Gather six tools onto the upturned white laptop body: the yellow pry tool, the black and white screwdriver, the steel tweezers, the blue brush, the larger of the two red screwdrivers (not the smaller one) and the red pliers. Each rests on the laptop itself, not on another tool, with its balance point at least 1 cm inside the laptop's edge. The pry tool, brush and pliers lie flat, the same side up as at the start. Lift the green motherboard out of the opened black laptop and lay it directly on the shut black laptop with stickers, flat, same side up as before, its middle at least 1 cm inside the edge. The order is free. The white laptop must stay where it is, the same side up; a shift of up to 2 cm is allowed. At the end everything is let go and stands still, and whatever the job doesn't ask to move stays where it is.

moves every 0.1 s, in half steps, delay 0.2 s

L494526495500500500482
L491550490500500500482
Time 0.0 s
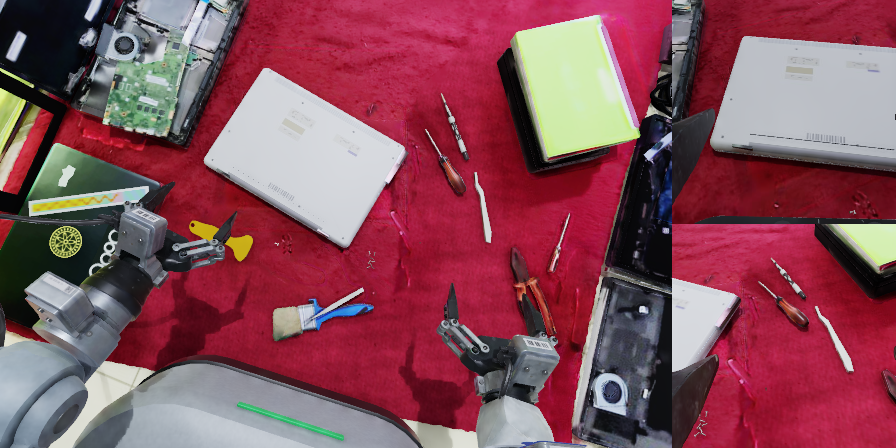C584 R556631248512558581599500486101e539555102 L454631281536556575591498458102e391558147

L487568485498500501487e480504518
L489568484e476504524
L489564484496496501500
L491558484494488500500
L495542489491476496500
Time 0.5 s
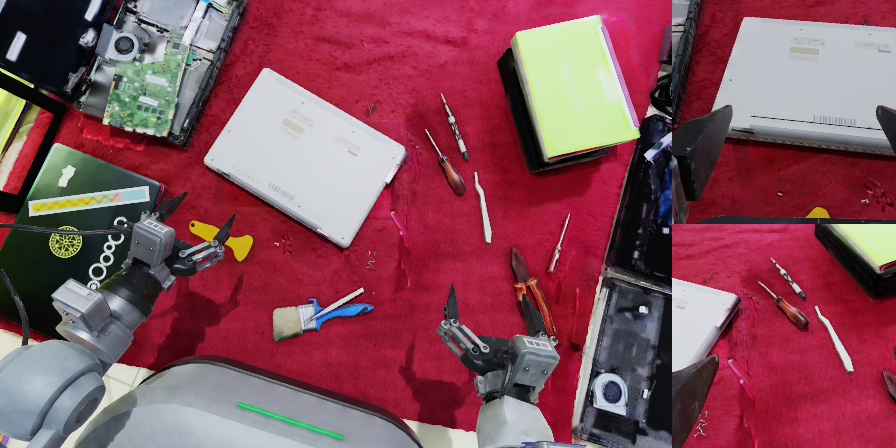C584 R556631248512558581599500486101e539555102 L451643278535556575591498459084e390560149

L495534491486468494500e527518499
L500526494485466492500e520518505
L503522495486470496500
L503520495486468494500
L501518498488466493500e537524506
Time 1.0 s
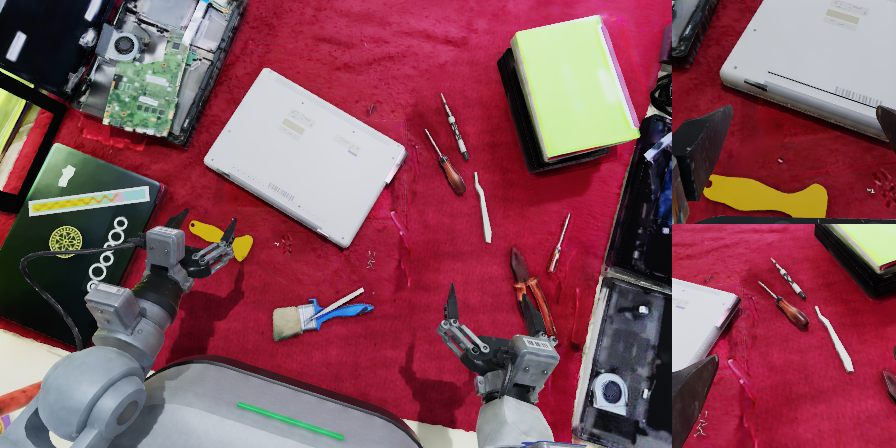C584 R556631248512558581599500486101e539555102 L448654276516564575599492486084e399564148

L499518498488464493500e525526516
L506518498488468495500
L505518496486468494500
L503520495486466494500e542528517
L496518499488464495500e531530527
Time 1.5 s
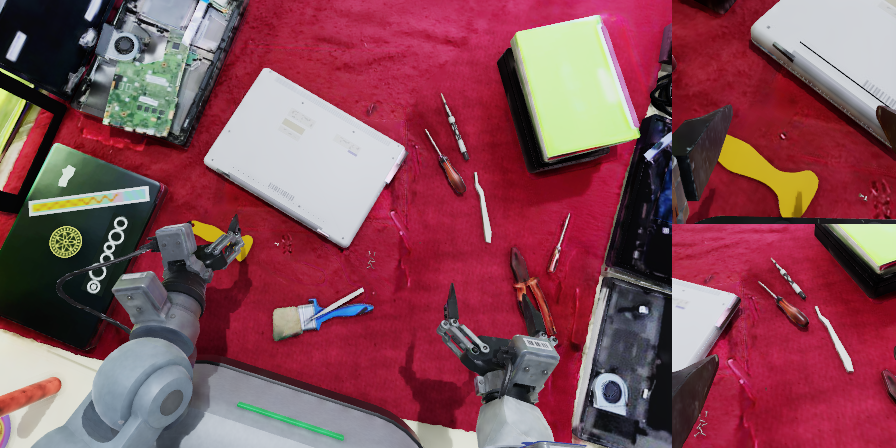C584 R556631248512558581599500486101e539555102 L448659274496573568597487520084e411571149

L504518499488468495500
L503518497486468494500
L501518498486466494500e507534548
L500518500488466495500e501536554
L502518501488468495500
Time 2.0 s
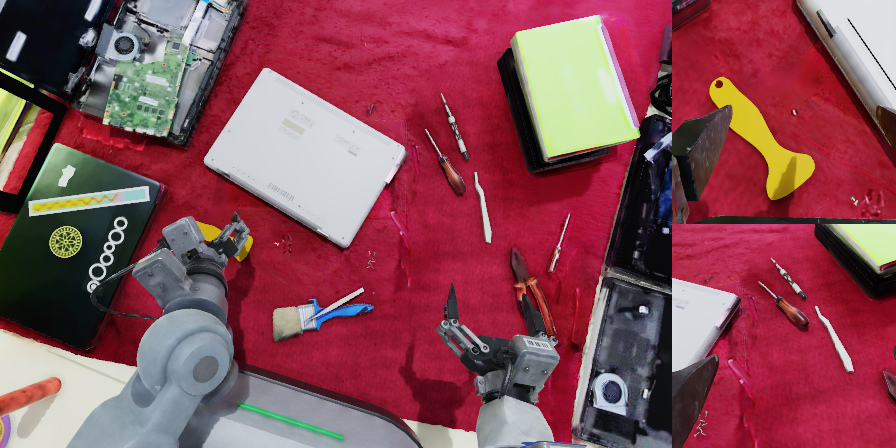C584 R556631248512558581599500486101e539555102 L446664272479582553584488553084e421578156

L499520498488468495500
L499520498488466495500e508530556
L497520497486466496500e503528560
L498520501486468496500
L495522497486468496500
